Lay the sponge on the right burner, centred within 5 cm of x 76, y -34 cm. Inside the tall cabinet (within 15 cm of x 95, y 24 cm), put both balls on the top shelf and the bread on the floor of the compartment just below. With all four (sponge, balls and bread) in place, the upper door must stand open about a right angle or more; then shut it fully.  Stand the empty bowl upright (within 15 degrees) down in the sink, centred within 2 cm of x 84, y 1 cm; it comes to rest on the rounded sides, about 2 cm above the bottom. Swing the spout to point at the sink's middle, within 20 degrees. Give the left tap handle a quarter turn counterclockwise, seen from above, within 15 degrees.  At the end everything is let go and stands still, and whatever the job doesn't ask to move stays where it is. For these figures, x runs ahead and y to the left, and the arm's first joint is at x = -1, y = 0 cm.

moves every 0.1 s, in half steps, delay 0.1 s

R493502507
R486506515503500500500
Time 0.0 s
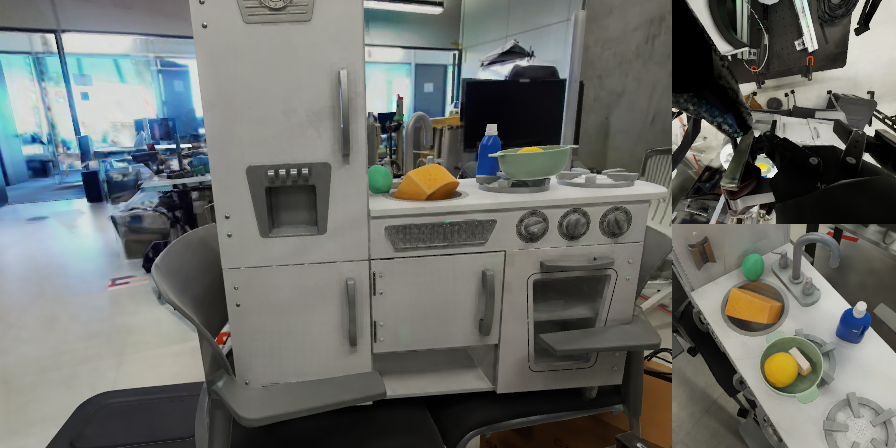C514 R573465302498598519402502480088e624411180

R467512536508500501500
R451518552512500503500
R438524564514500502493
R431528569515500504493
R430528570513502505495
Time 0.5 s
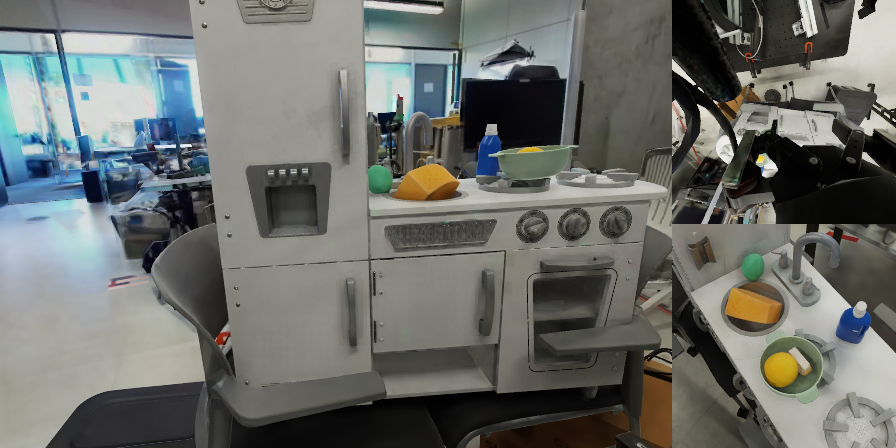C514 R567467310496596526402501479083e622409184

R431528572513502505500
R432526573515502504500
R432524576515502504500
R451518562511502502500
R452516564512502499492
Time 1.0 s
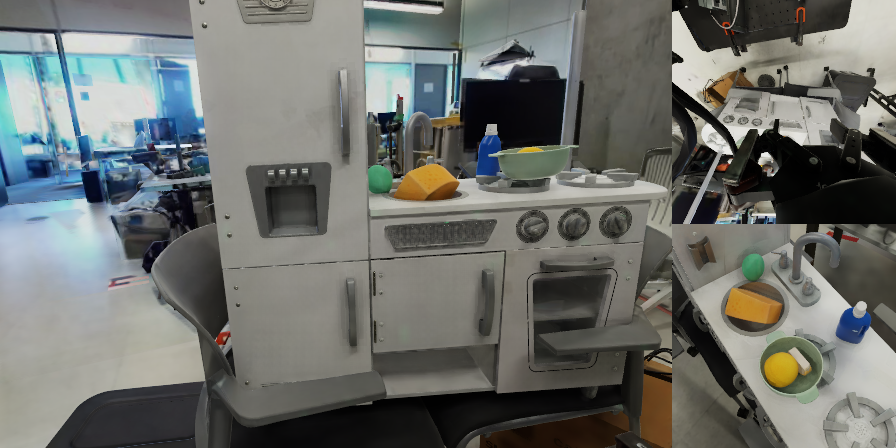C514 R554473321492593536402500478081e617403193

R448512572513502501492
R438512579516502501495
R451510565511502502500
R449514566511502502500
R445514571513502501500
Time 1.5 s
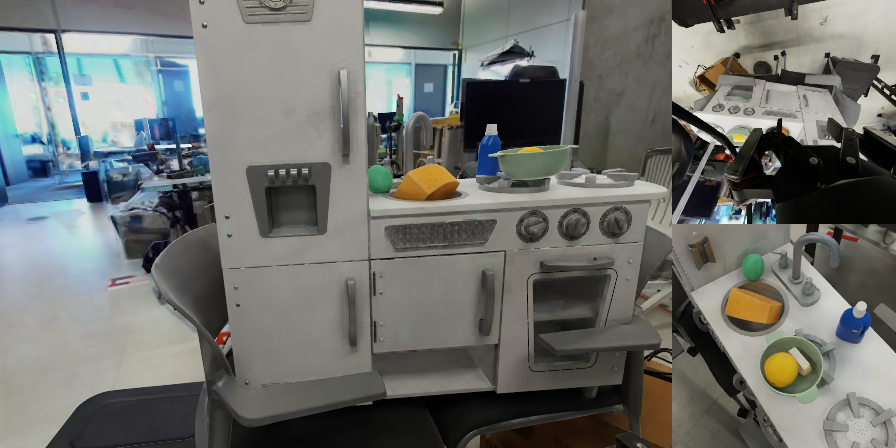C514 R545476331490589543403500478073e612399203

R438514579514502502500
R430518585515502504493
R427520587515502504493
R432520583513502505495
R429520583513502505500
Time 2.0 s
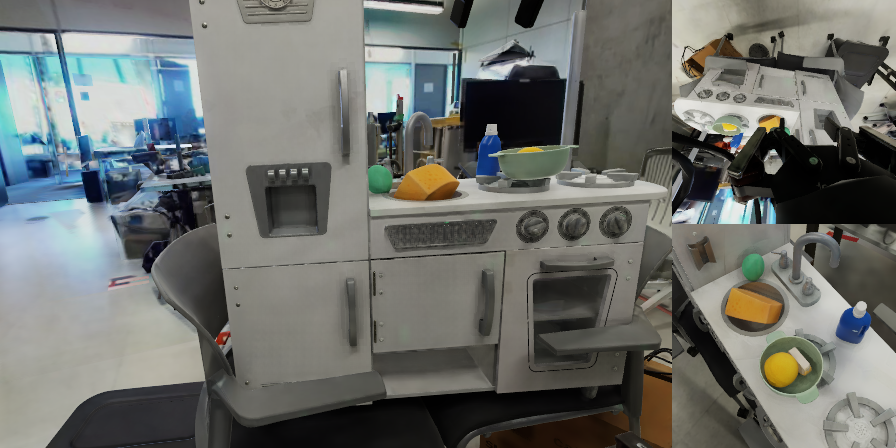C514 R534480343489584552403501478066e605396215

R427518584515502507500
R438514574512502506500
R433514575512500506494
R431514579513500508494
R443508565510500507500
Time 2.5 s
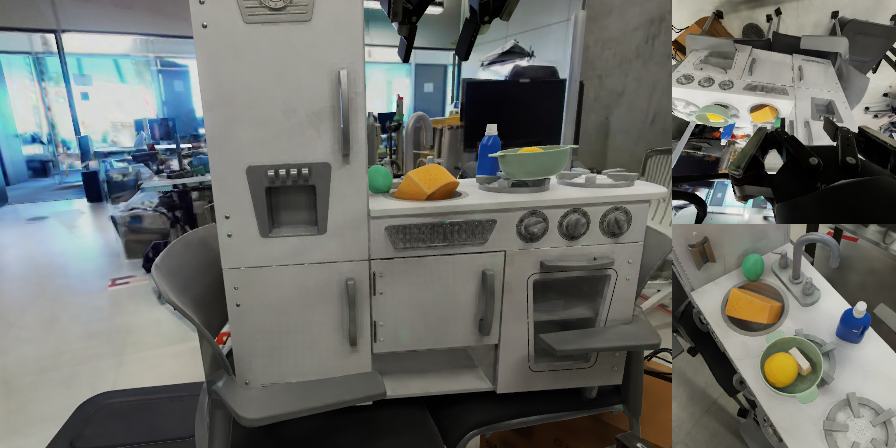C514 R524484355488579560403502478062e600395231

R439512569510500507500
R436512575511500509500
R445508564510500507500
R443514571510502507495
R439516576513502505495
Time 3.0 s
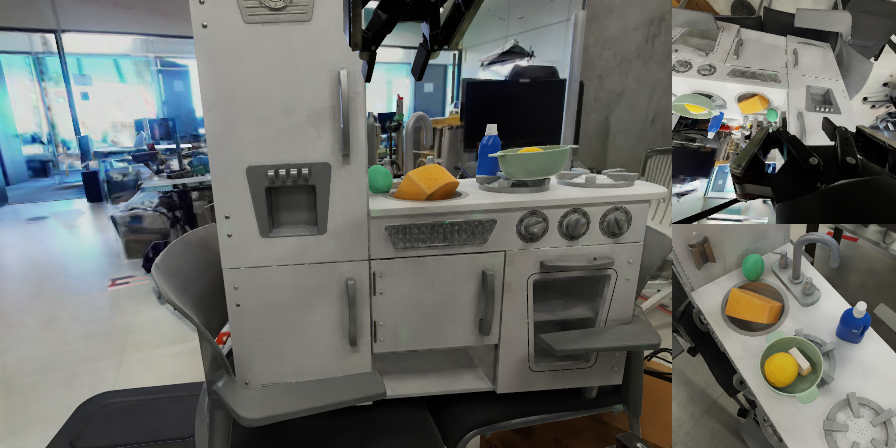C514 R515487365484573566403500476059e601398247

R445512567512502503500
R444516577511504505500
R449516586511504505500
R459516594510504503500
R466516593506502501500
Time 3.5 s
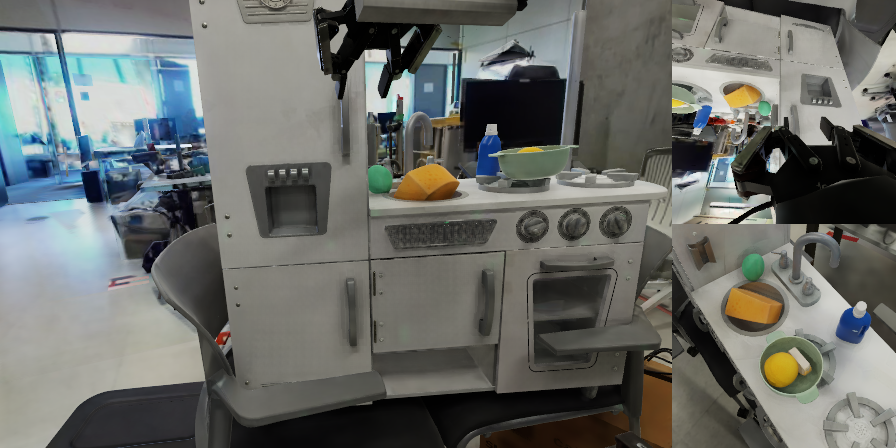C514 R507490375482568571403500476055e599403261

R476512574
R483508566
R489504560
R491502556
R494500546
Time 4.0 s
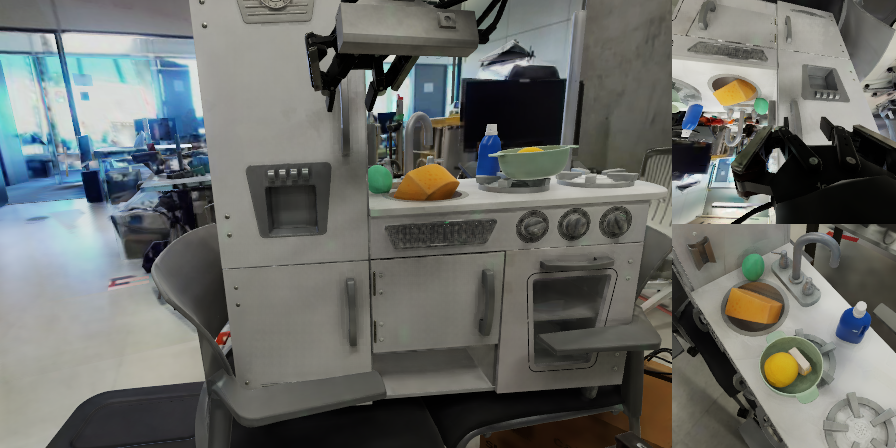C514 R504493386481568571403497477055e598408272

R495502541
R494500536
R496500535504502495500
R496500535504502495500
R497498530504500495500
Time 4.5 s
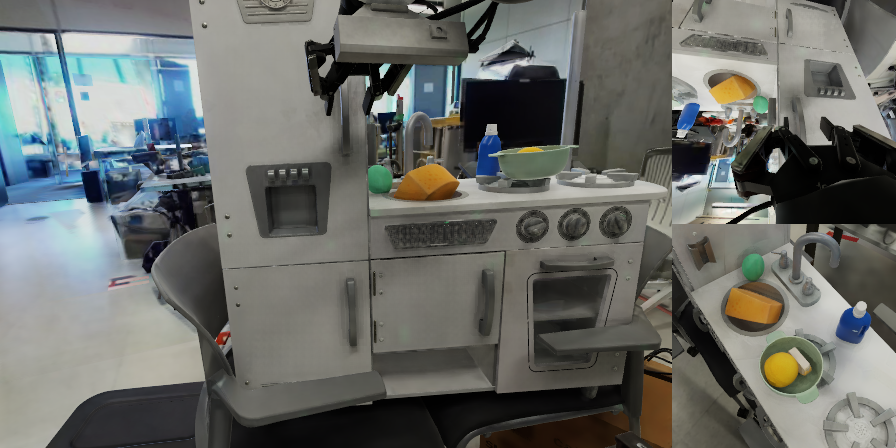C514 R503494391481568571403497477055e598411275

R497498530
R498498528
R499498526
R498496521
R497496517
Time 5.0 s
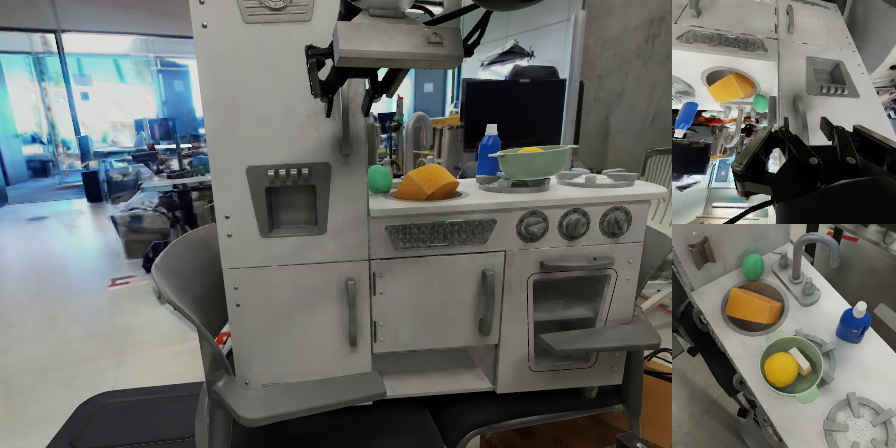C514 R503494393481568571403497477055e597412277

R498496514
R498494514504500495460
R499494516504500495460
R500494514504502495460
R500496514504502495460
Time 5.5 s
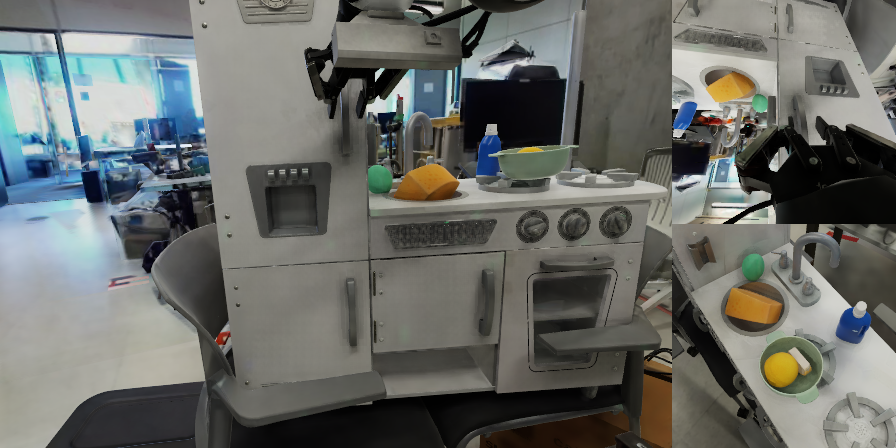C514 R503494393481568571403497477036e597413277

R500496514504502495469
R500496514504500495478
R497496512503500498487
R497496512503500498487
R497496512503500498487
R497496512
R497496512
R497496512
R497496512
R497496512
R497496512
R497496512
R497496512
R497496512
R497496512
R497496512
R497496512
R497496507
R496496501503502498490
R492496486503506498490
R491496470503510498490
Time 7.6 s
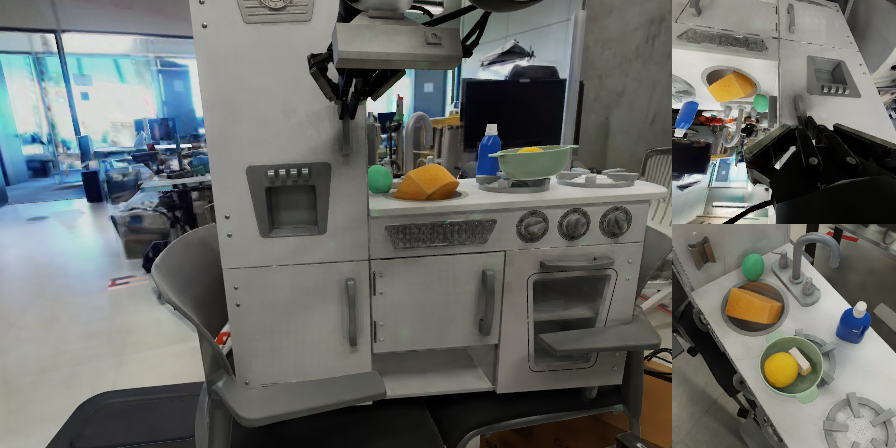C514 R503494394482568571403498477013e597413277

R483496446503516498490
R476496426503518498490
R469496412503518498490
R464496405502516496490
R464496415500510497490
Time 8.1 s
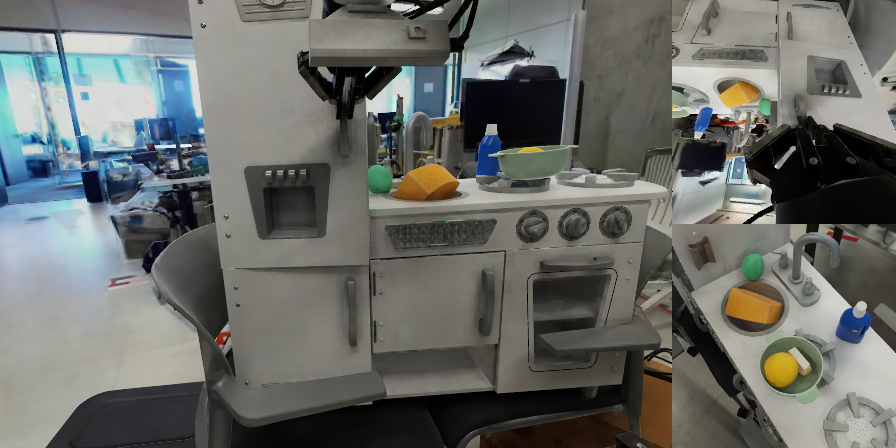C514 R502494387491567573401499489013e594410273

R465494427500506500490
R470494448
R475494461
R479494471
R479494474
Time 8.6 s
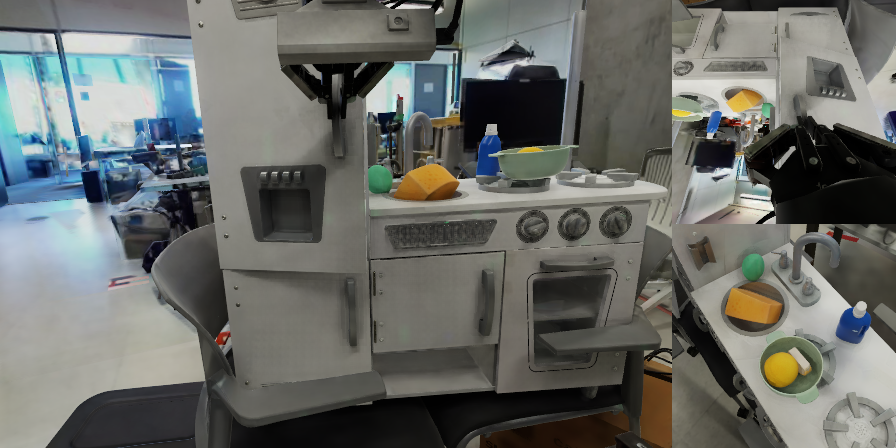C514 R499494379496567574400500494014e592408269

R479494474500498500514
R479494474500498500511
R479492474500498500540
R489490481500500500540
R497486490498502501540
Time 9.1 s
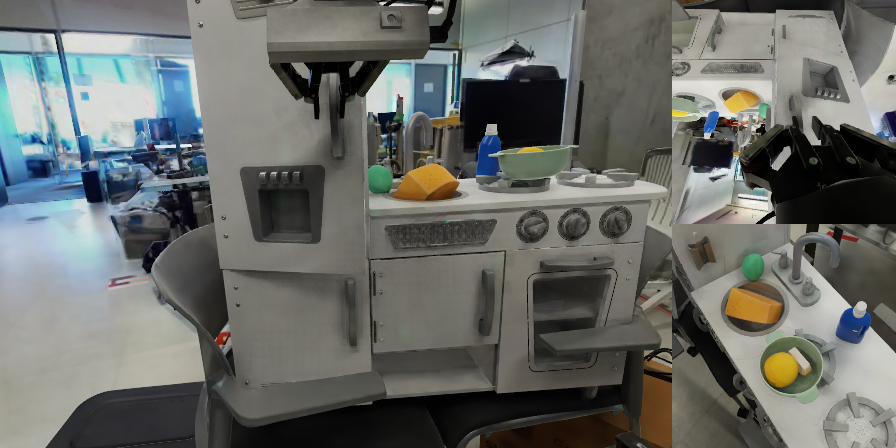C514 R497494377495567574400500493029e591408269

R504482495500502500540
R509472499500498500540
R513464501502492499532
R523452505504480499522
R535446512507470500513
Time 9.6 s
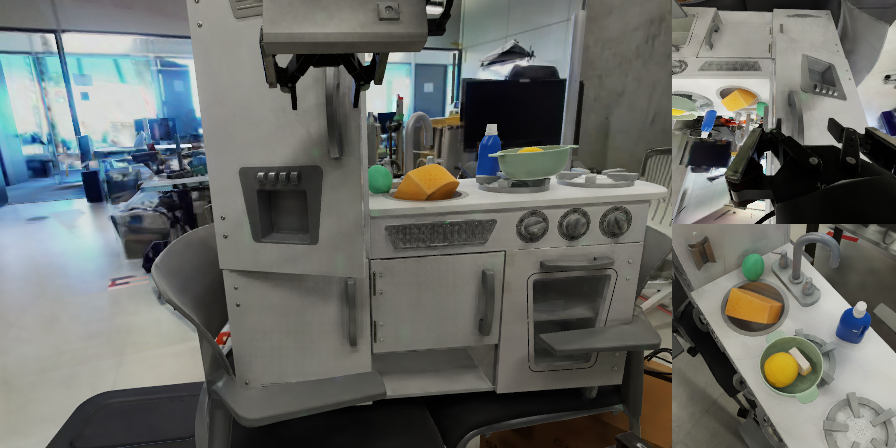C514 R495492376492566575400499490079e592407268

R547442513509464499500
R552442514512460499500
R542446517512462499500
R526454519510464497500
R506460523510468497500
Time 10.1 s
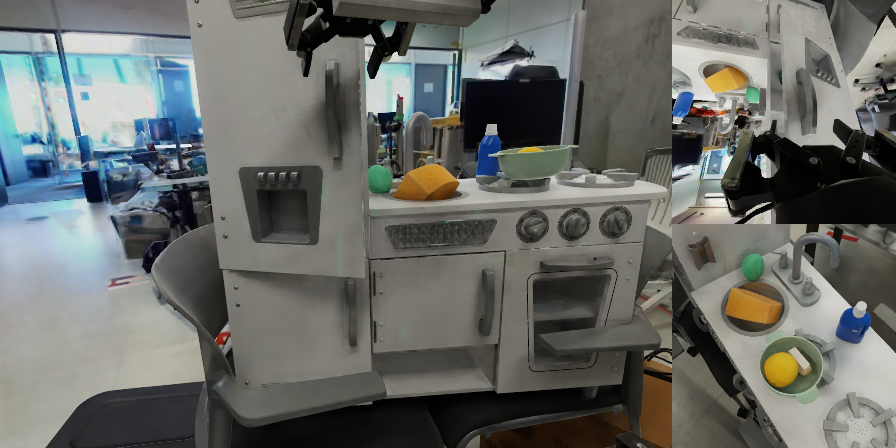C514 R500483381473562573405497469088e598405265

R493466527510470497500
R484472522509476499500
R479478515507482500500
R475486503506488498500
R474492494503492498500
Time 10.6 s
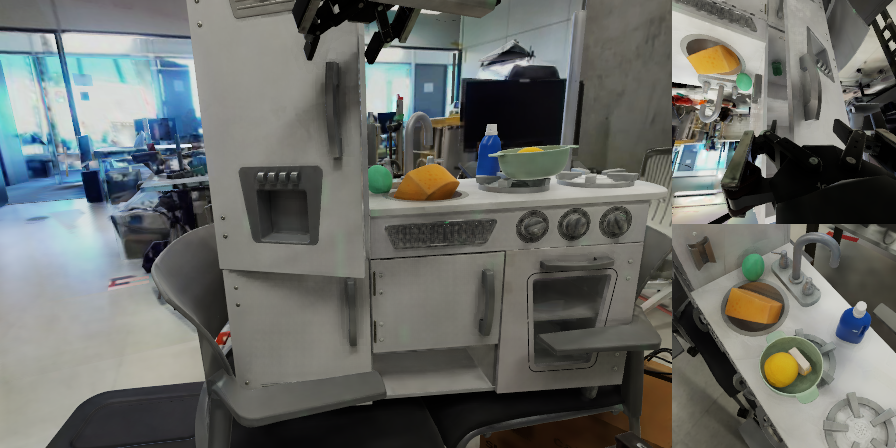C514 R500478383463560571411498455088e600405266

R473492487503494498500
R472492481
R474492477
R477492475
R476492463
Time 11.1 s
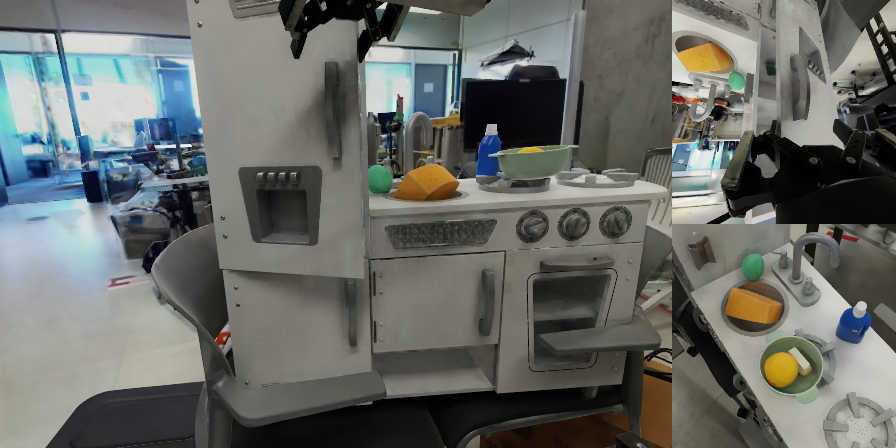C514 R495478380461560570412498452088e599405266

R475494451500502497500
R476496436
R476496426500502497500
R474496415502500496500
R473496414
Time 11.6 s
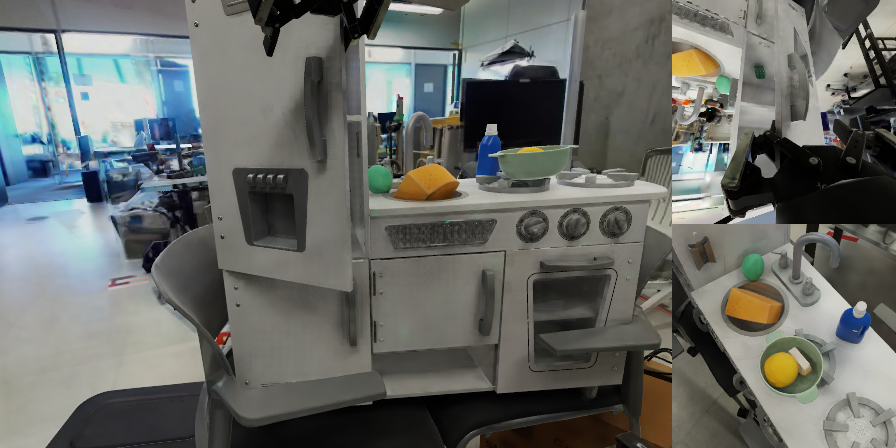C514 R488479370458560568414497449088e598404263

R486494436504502495500
R480494438505504497500
R474492440505506497500
R474492447503506498500
R462490444503506498500
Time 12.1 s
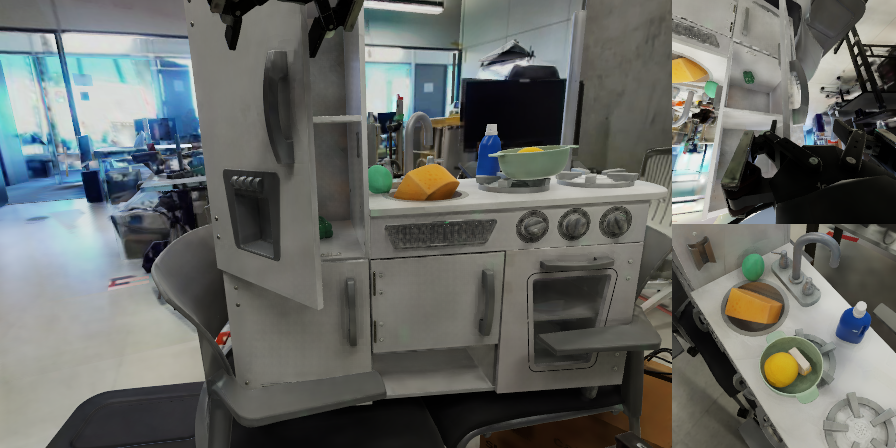C514 R480479357457561567415498447088e595402258

R455490444503506498500
R459490450503506498500
R449490453503506498500
R440488457504506499500
R442486468503506500500
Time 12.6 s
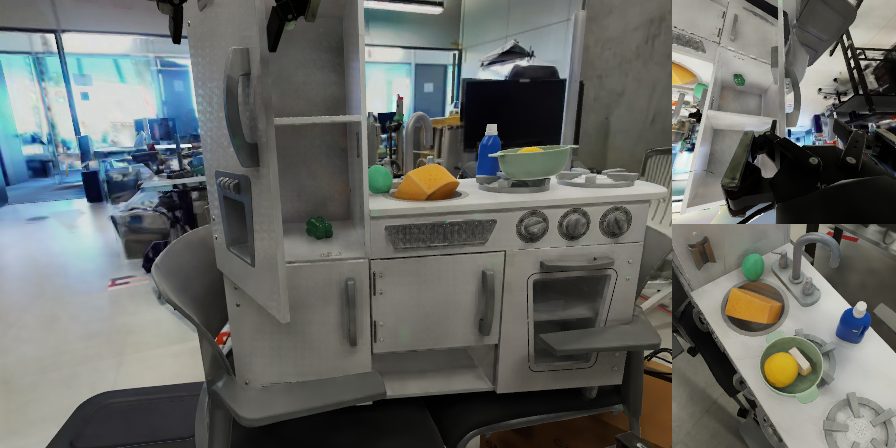C514 R471480346458561567415499447088e592402255

R430490471
R419494477
R431498486
R421500490
R415500492
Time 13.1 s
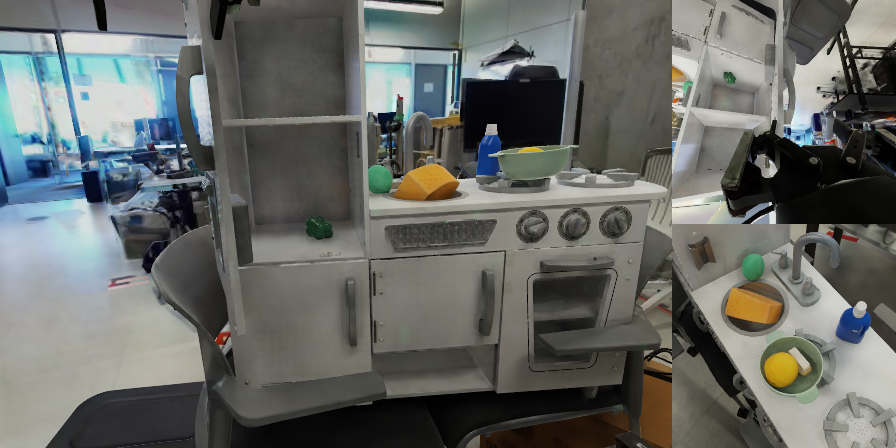C514 R459478338458560568415500448088e588403256

R408498495
R406498496
R430498501
R437500508
R445498512
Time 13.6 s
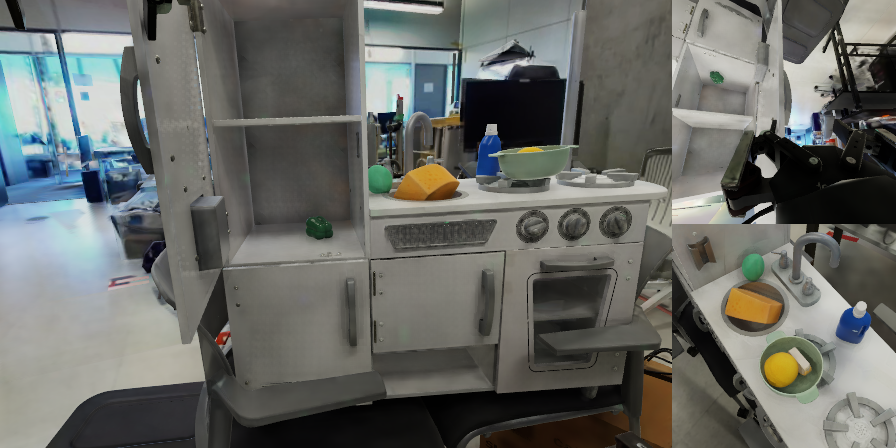C514 R446479335458560568414498449088e580408262

R452496512
R455496510
R460496509
R464496511
R471496511
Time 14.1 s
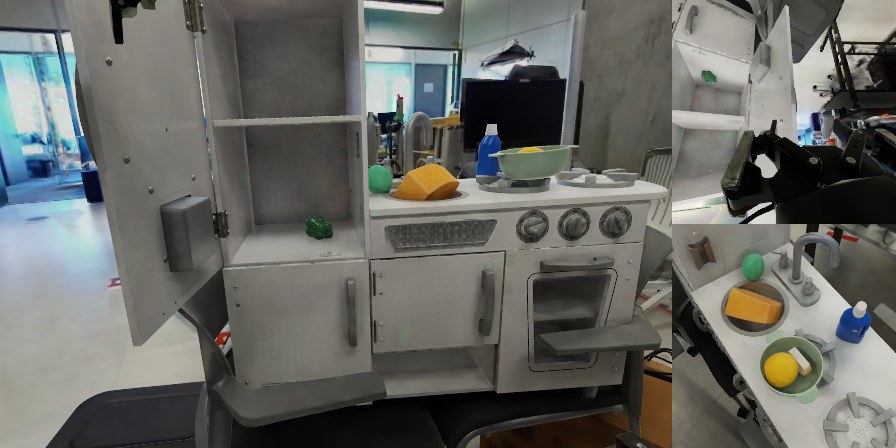C514 R438479335458560568414498449088e576412265

R474496511
R475496510
R477496512
R478496511
R481496511
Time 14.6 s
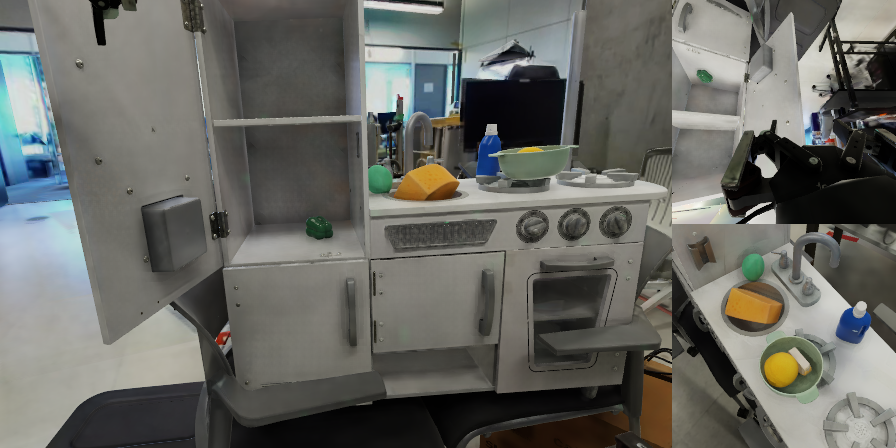C514 R435479335458560568414497449088e573415266

R485496510
R490496510
R493496510
R495496511
R496496508
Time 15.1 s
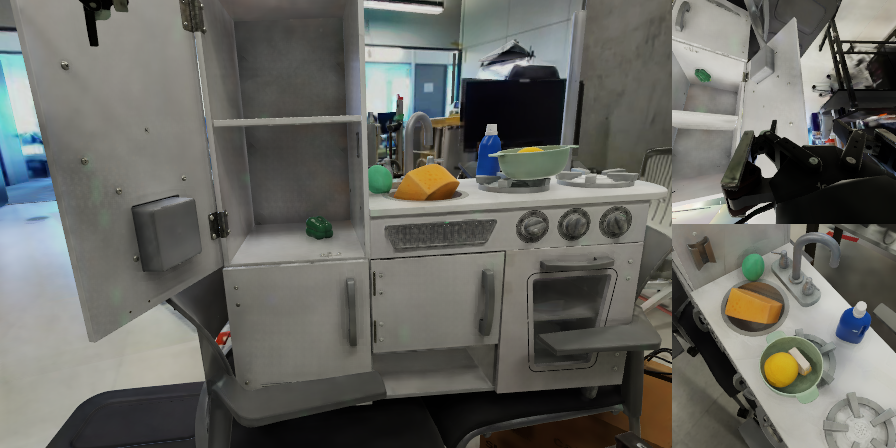C514 R433479335458560568414498449088e572416267

R497496507
R497496507
R499496506
R498498504
R498500504
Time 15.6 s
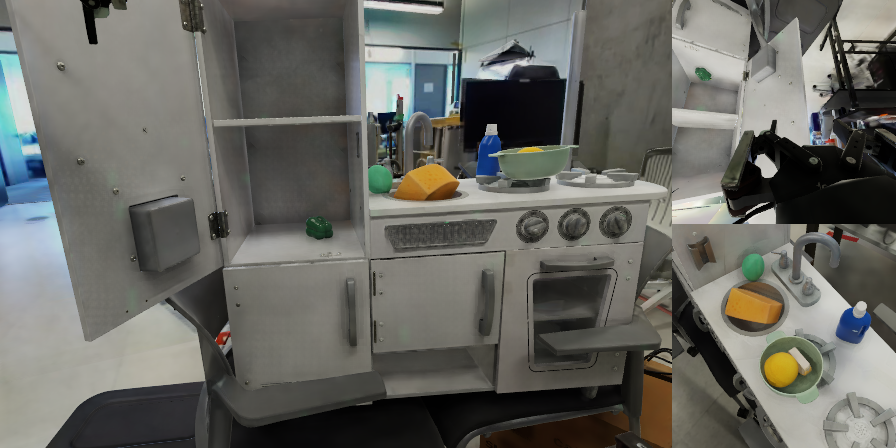C514 R433478336459560568414499449088e572416267

R500500503
R501500504
R501498504
R501498504
R501498504
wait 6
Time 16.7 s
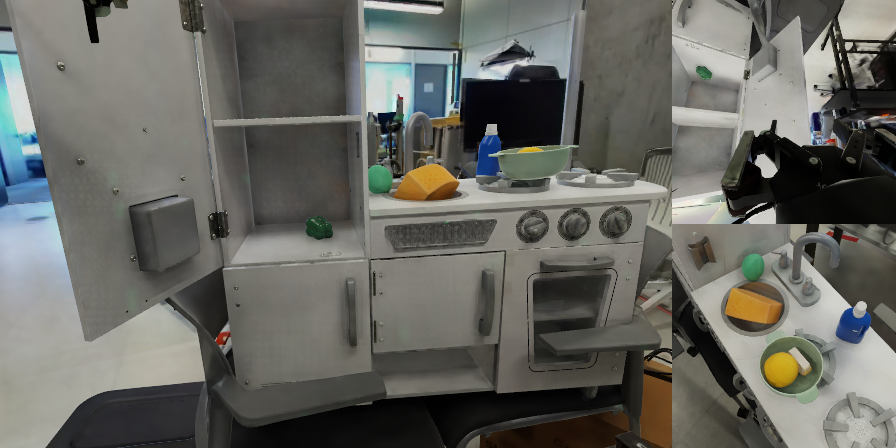C514 R433478337459560569414500449088e571416267

R503502493
R506502488496500498500
R516502471495500496500
R526500457492500496500
R544498441490500493500
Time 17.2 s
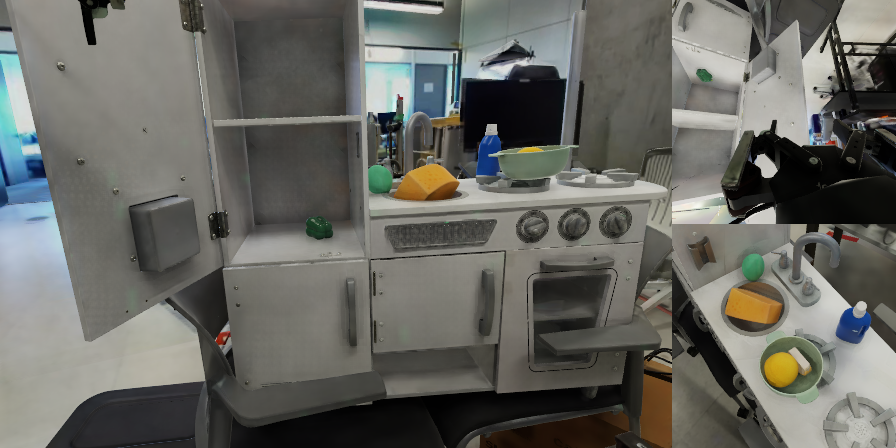C514 R433479335460562567414499449088e572416266

R564496427489502491500
R591496452494502492500
R614496480498502494500
R624500505
R628504517
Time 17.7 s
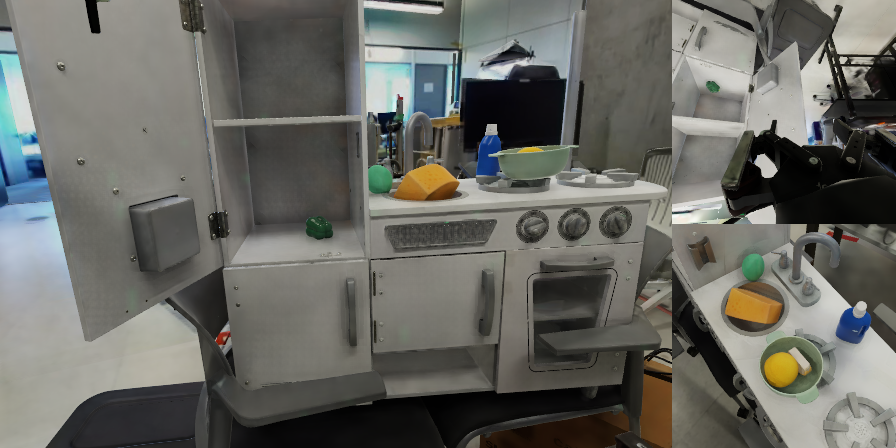C514 R440479328462567564413499450088e577411262

R626508518
R625510516
R602508505
R602508505
R603506507
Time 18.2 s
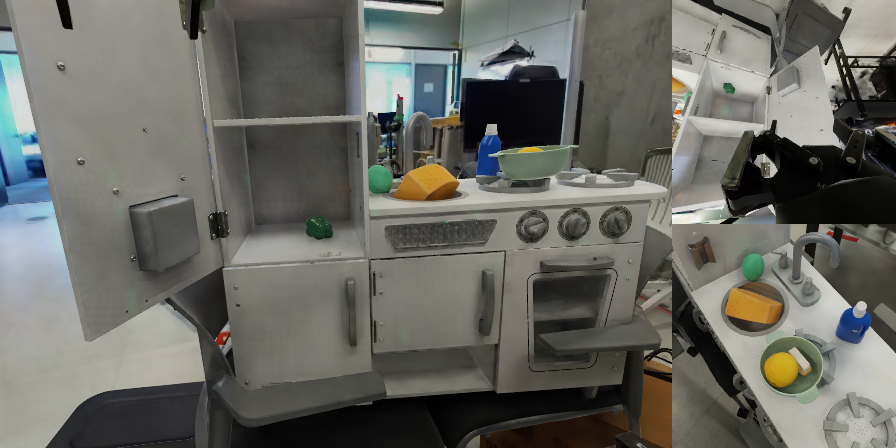C514 R456479334463567564413499450088e586404257

R613508513
R596506510
R598508513
R599512515498500501500
R603514520
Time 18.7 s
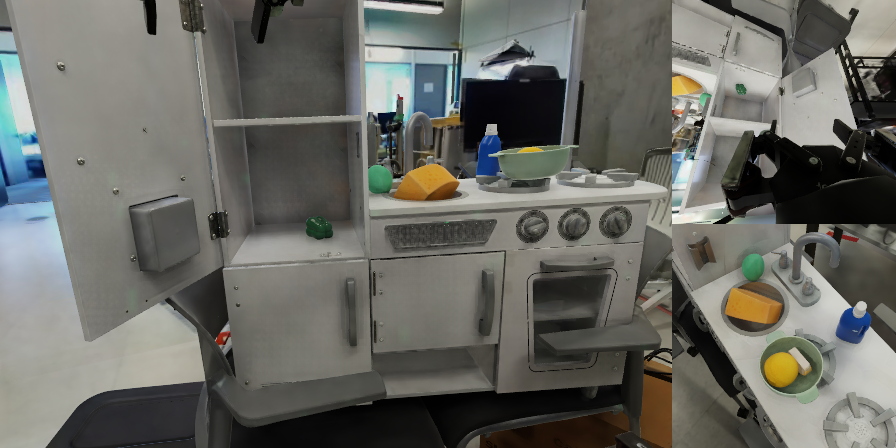C514 R471480340463567564413499450088e592400251

R606518527492510506500
R605520533485520510500
R593520530485522513500
R588520533483524514500
R584522538481526518500
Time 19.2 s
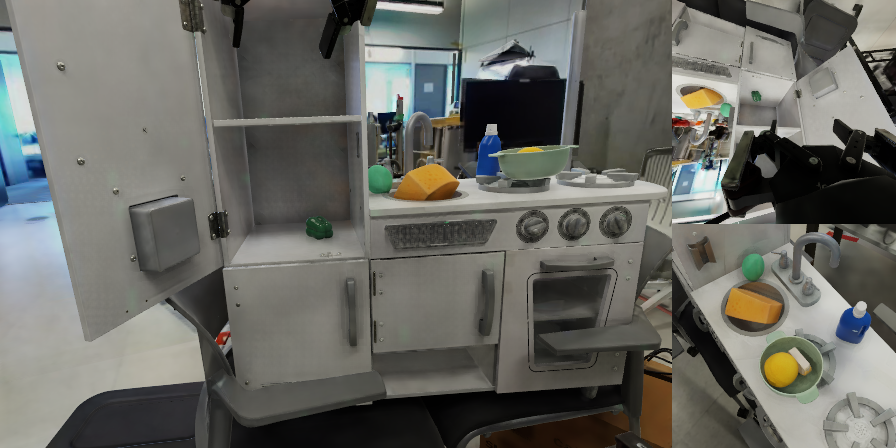C514 R486482349465569563409492459088e596399248

R576522534483524517500
R577522538483526517500
R576526541481526518500
R568524537480524517500
R566526541481524518500
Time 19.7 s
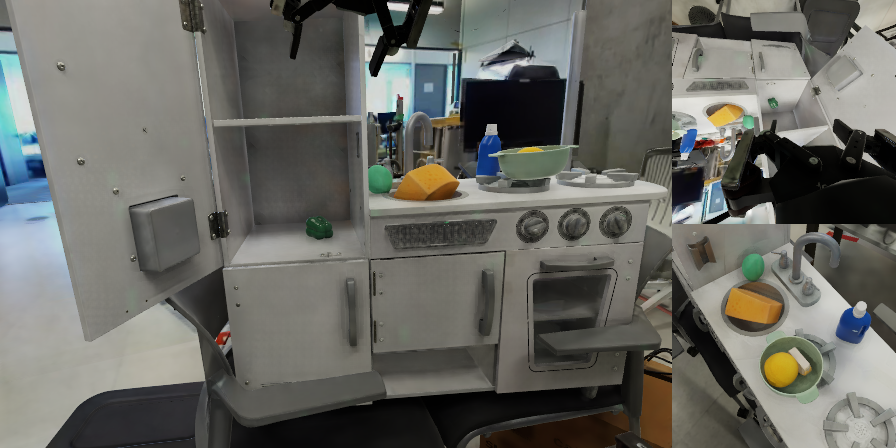C514 R499485359469573561405479478088e598399250

R567528545480526520500
R562528542481524518500
R563530546481524518500
R563528551482526520500
R557524548484524519500
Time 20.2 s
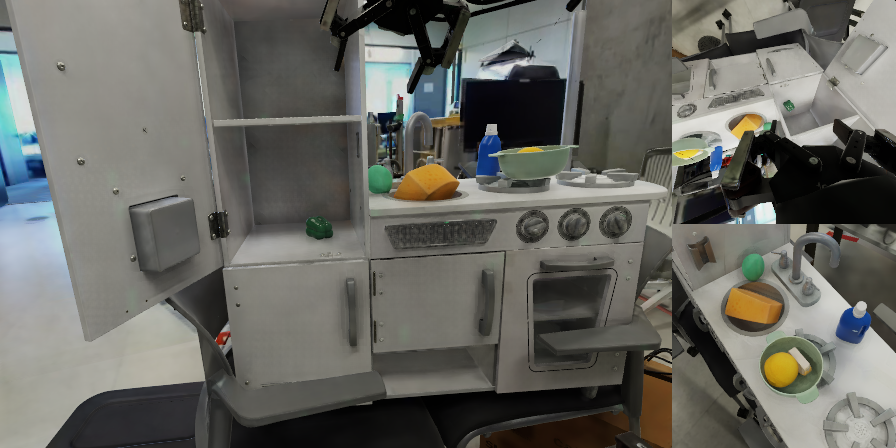C514 R511488369472578557405467498088e600399253

R558522554482524520500
R560522560482526520500
R554520555484524519500
R556522558481526518500
R559522558480528520500
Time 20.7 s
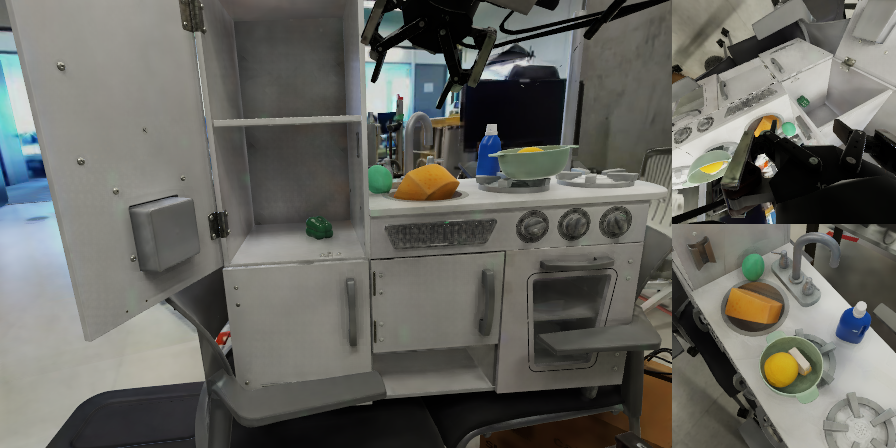C514 R522491378472580553410459515088e603401258

R553520553480526517500
R555520556480528517500
R556522558478528518500
R553520553480526517500
R556520558478528518500
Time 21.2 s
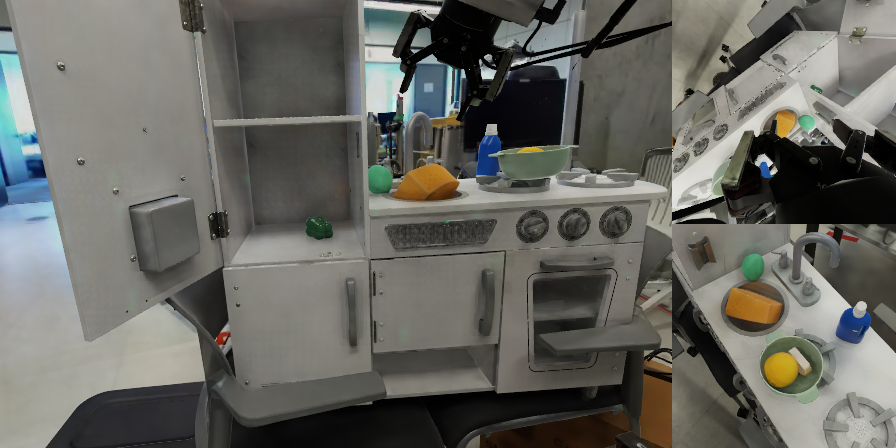C514 R534495390472583548421452537088e606404265

R557522562478530518500
R550520555480526517500
R545528563483526517500
R545536569483528517500
R537536562483526514500
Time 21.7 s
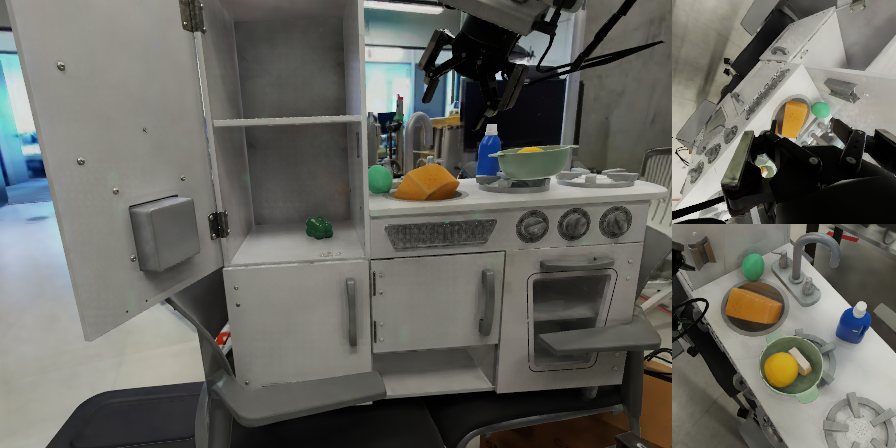C514 R544499401471586543432450554088e609408273

R528542566487524512500
R519544565491520511500
R513542559493518510500
R508534546493516507500
R508526541495514506500
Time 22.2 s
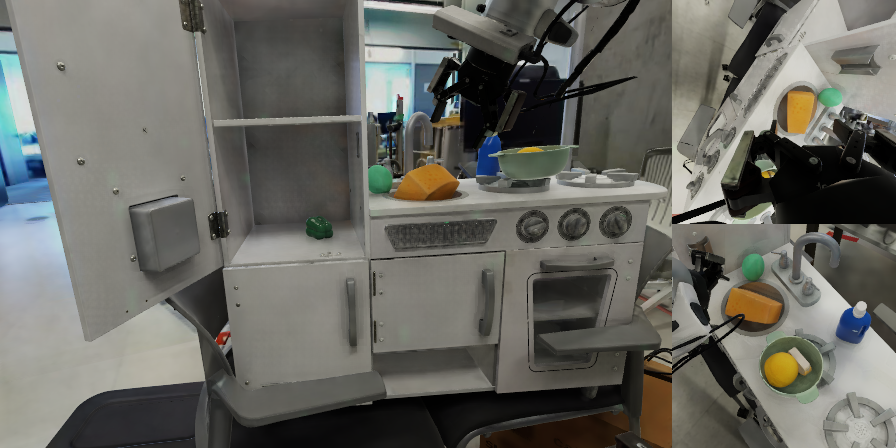C514 R548507411470586541441450563088e611415282

R506520535495514503500
R506516533495512503500
R508514529497512502500
R509514526497512502500
R510510520497510502500
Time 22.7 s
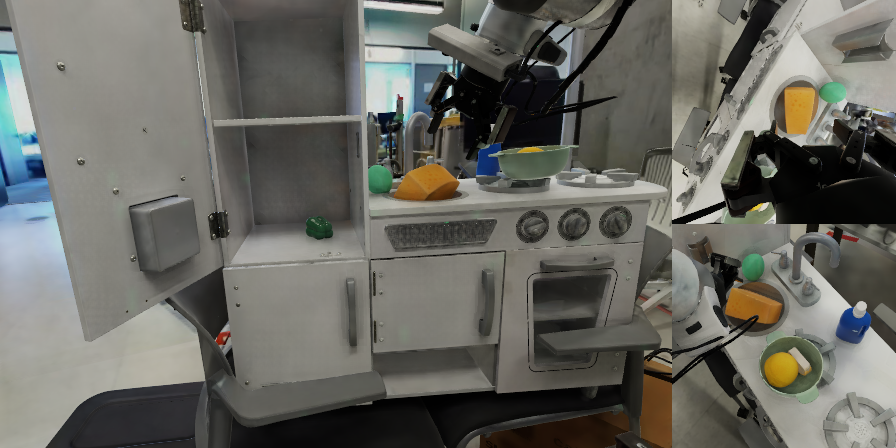C514 R548511417469586540445449566088e610420287

R510510517497510502500
R511510519497510502500
R511510519497510502500
R510508515496510501500
R510504510497510500500
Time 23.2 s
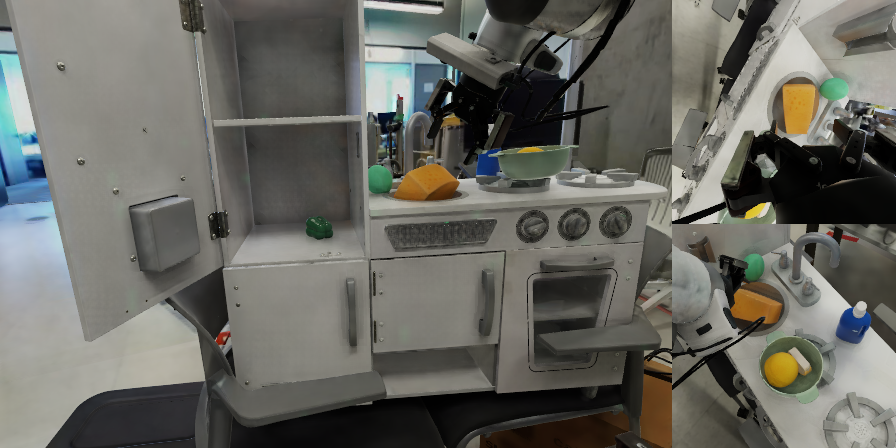C514 R549513419469586540446449567088e610423290

R509500506497508500500
R510498503497508500500
R511498505498508501500
R512498503498508501500
R512498503498508501500
R512498503498508501500
R512498503498508501500
R512498503498508501500
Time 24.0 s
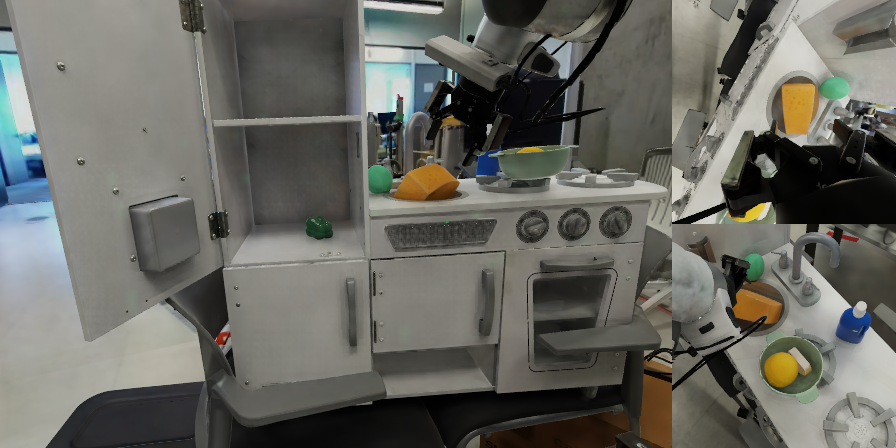C514 R548514420469586540447449568088e609423290

R511498502
R508500501
R506500501
R504500499
R504500499
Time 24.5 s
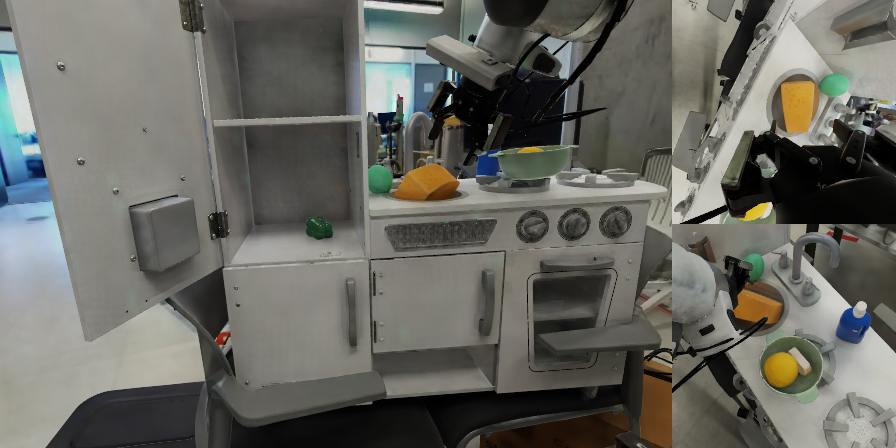C514 R549514420469586541450449570088e609424290

R504500499
R504500499
R504500499
R504500499
hold
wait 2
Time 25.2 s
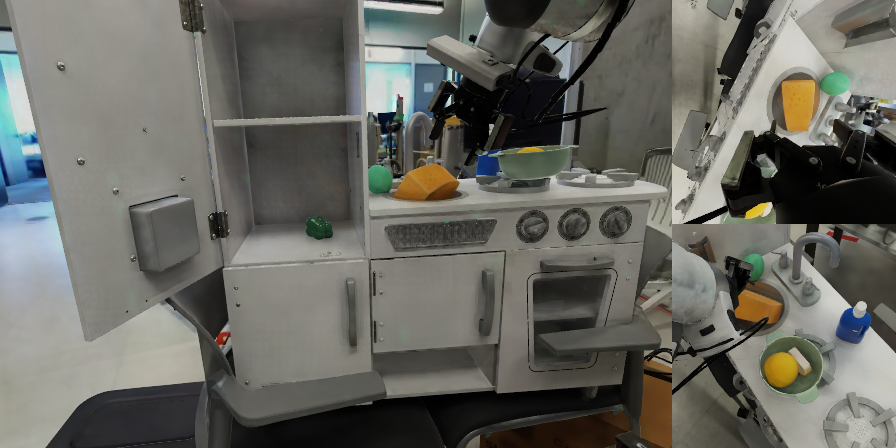C514 R550514421470586541450449570088e609424290

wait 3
R494504499
R493510500
R486522505500502500500
R480534510500504500500
R471548518
R470554527502506499500
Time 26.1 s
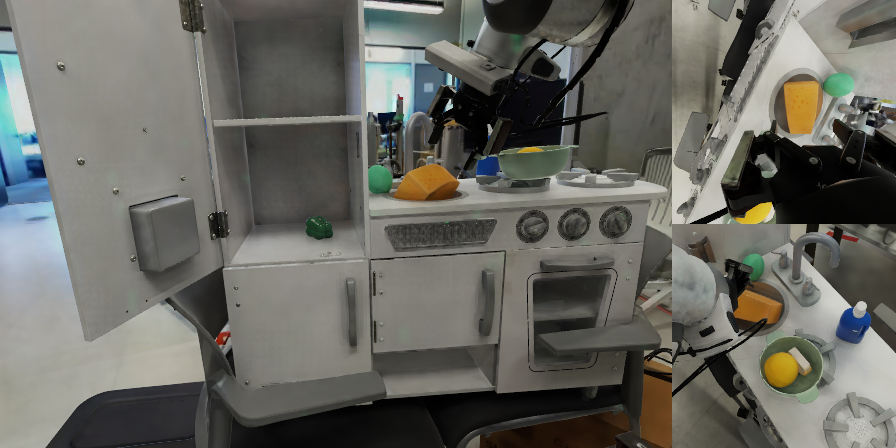C514 R549517420471587540450451571088e609425291

R474544529504506499500
R477538534506504501500
R483532534506502501500
R487528534506502501500
R491522531506502501500
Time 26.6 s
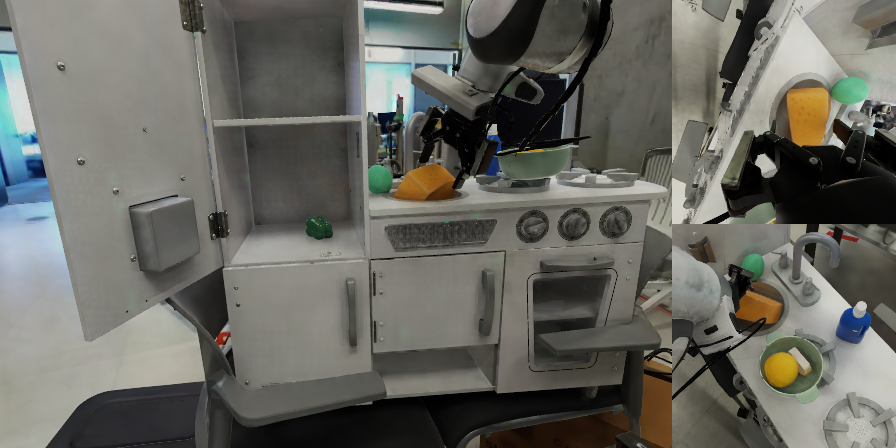C514 R545525422472588539451452573088e606430295

R489518530507502500500
R490516527507502500500
R489516525507500500500
R488514524
R490514524
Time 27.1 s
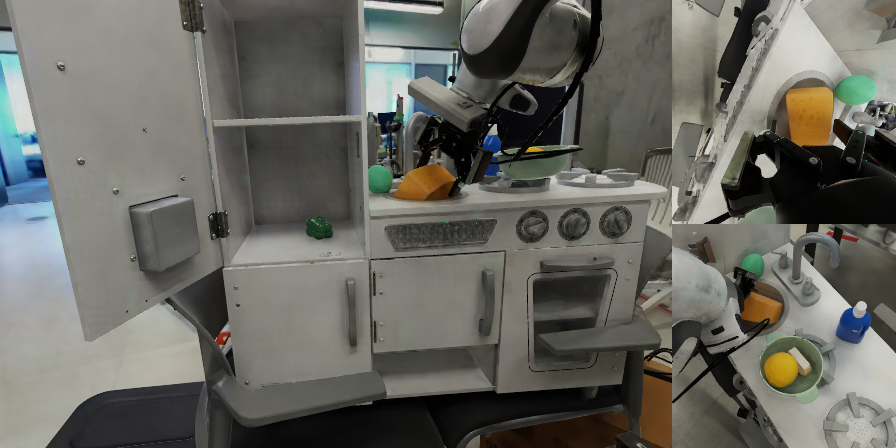C514 R544528424472587539451452573088e605433297

R490514524
R492514520
R494514516
R495512513
R497512512
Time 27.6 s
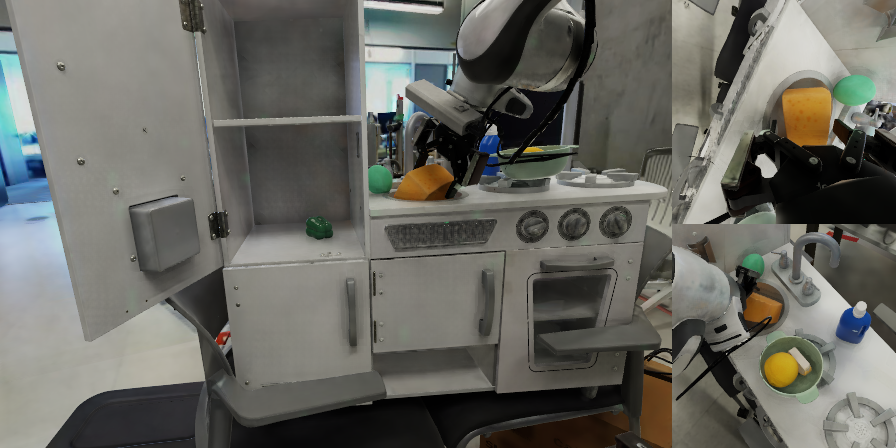C514 R543529425471587540452451572088e604435298

R498510511504500499460
R498510511503500498460
R498510511504500499460
R497506512504500499460
R495502511504500499460
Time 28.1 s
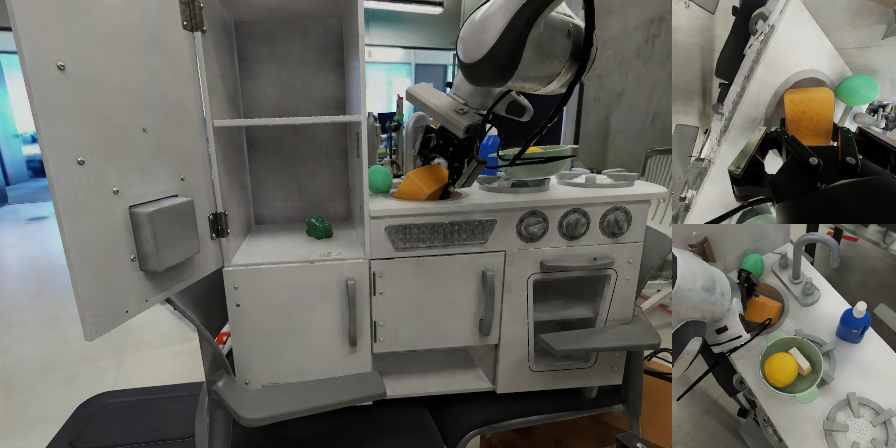C514 R543530425471587540452451573060e604435298

R495502511504500499460
R495504511504500499460
R495504511504500499460
R495504511504500499460
R495504511
